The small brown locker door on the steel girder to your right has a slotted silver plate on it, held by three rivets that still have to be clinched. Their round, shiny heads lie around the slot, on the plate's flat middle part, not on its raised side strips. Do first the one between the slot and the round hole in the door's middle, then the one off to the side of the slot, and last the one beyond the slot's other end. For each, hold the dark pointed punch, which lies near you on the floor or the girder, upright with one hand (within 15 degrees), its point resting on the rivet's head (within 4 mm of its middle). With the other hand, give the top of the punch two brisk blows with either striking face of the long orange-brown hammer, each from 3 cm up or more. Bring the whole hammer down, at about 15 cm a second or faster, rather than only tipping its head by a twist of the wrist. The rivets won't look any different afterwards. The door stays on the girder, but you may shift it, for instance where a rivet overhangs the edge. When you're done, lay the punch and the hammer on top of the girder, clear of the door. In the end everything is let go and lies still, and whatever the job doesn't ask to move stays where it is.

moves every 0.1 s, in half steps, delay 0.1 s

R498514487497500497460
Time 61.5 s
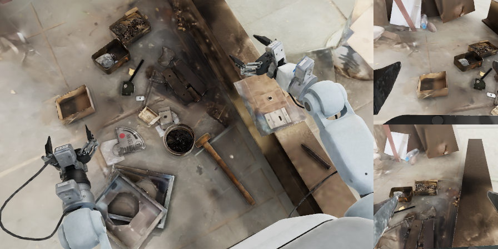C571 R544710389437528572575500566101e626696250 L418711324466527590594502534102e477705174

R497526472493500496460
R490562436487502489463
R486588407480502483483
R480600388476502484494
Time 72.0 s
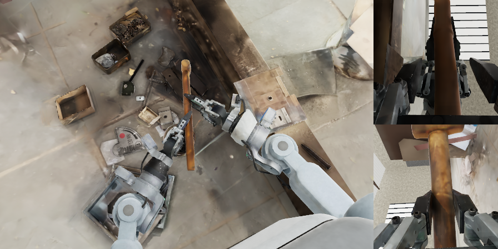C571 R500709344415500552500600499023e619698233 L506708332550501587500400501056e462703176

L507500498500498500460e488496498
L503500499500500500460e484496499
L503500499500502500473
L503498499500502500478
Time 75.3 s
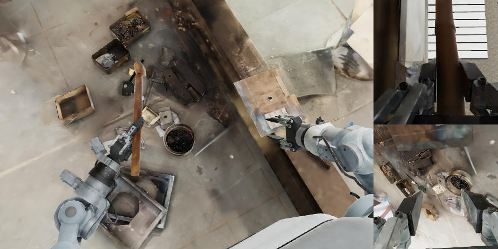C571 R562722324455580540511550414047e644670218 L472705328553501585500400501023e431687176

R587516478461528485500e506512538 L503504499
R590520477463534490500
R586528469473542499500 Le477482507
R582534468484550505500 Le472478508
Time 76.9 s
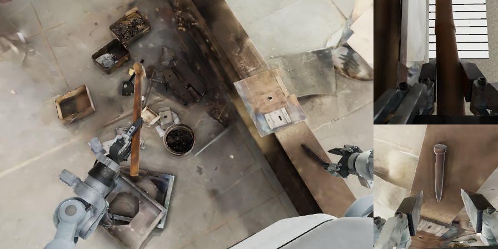C571 R606738307477592533433510427047e619675193 L472706328553502585500400502023e422680178

hold
hold
hold
R503516505498502499500
R503532511496506499500
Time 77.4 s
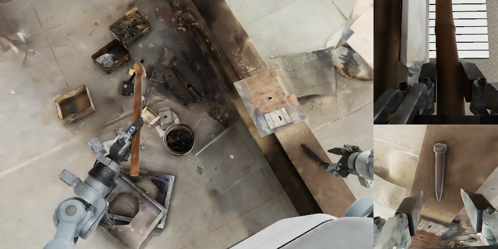C571 R606738307477592533432510427047e619675193 L472706328553502585500400502023e421679178

R501540511494506498500
R499538510494504498500
R498532506498502499482
R499526504500500500482e486514504
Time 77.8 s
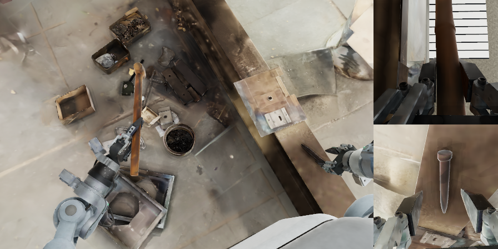C571 R607746310480593532429509430043e619678197 L472706328553502585500400502023e421679178

R499520497498500499487
R496512499
R496508499
R498506499
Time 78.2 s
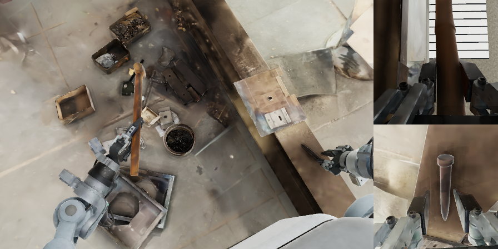C571 R606749310480593531429509430030e617680197 L472706328553502585500400502023e421679178

R501504498500500500470
R501502498500498500470
R500500500500498500480
R500500500500500500489
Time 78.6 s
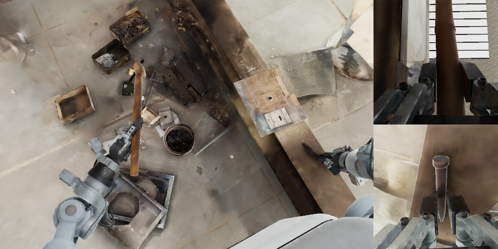C571 R606749310480593531429508430012e617680197 L472706328553502585500400502023e421679178

R501500498500500500489
R500500500500500500489
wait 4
R499482504504496495490
R498464506509494490490
R491446520520482477490
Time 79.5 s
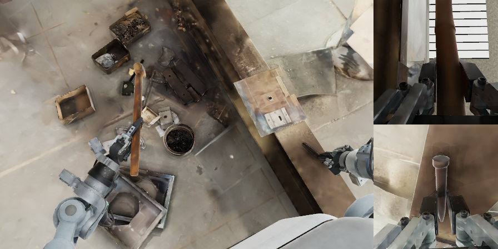C571 R606746311482593534431513429012e618678196 L472706328553502585500400502023e421679178

R486438531526472466490
R467454536526464465490
R463476536524462466490 Le487490506
R462488532521462467490e546458500 Le487488506
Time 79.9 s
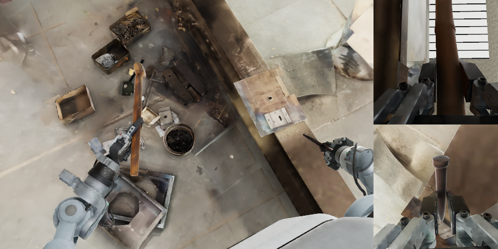C571 R605738317496588547451539422012e620674193 L472706328553502585500400502023e421679178

R465488530522462465490e557454506
R465488522522460465490
R464486520521462467490
R470484520522464465490
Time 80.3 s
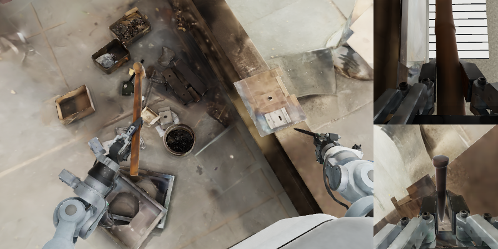C571 R600735324504579562486561422012e628667194 L472705328553502585500400502023e420678179

R470484520522462465490
R472486516520462466490e541466518
R474488515520464465490 Le489490507
R475488517522464465490 Le489490507
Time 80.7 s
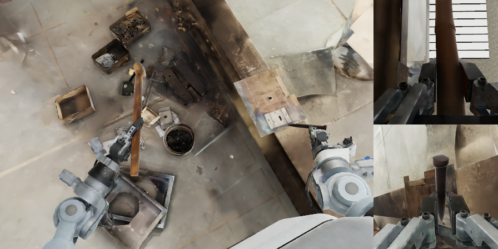C571 R595731329505565576523573435012e635661197 L472706328553502585500400502023e420678179

R476492515520464466490
R478494516518464464490 L518498496500504500490
R477494518520462465490e521490520 L534498492
R477498520520462465490e518492521 L580496482501510498490
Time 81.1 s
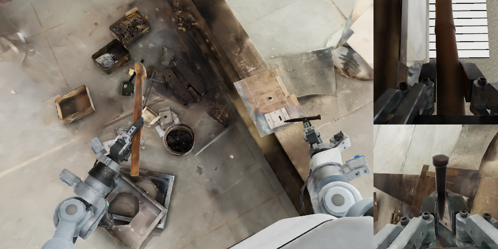C571 R590727335497549587560570462012e643656203 L474705327554502584501400501023e419677180

R482502517519464462490 L617494471499514497490
R477500518519462462490 L637492467499516497490
R477498520518462464490 L635488467501516498490
R480502521516462463490 L633488468501516498490
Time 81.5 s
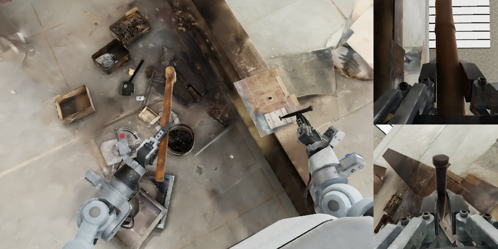C571 R586726339485539591584554491012e648654209 L498704322562502579501400502023e423682181

R480502521517464461490 L631490465500516500490
R484506524518464459490 L631490465500516500490
R483512526515464461490 L633488466499516497490e546544513
R487516527513466462490 L633488466499516497490e554548516
